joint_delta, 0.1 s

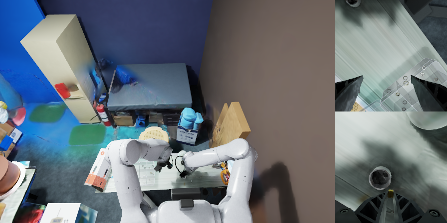R joints 15 -66 -49 -111 145 30 -36, 309 -80 43, -1 0 -100, 57 -82 -1, 5. L joints 137 78 -117 -113 -52 9 -36, 337 96 143, 0 0 -100, -77 64 0, 59. Camera -84 77 1257, 63 -2 -78, -4 -100 0

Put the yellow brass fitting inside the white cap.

R499498513501516499483495 L495496505499503496497501
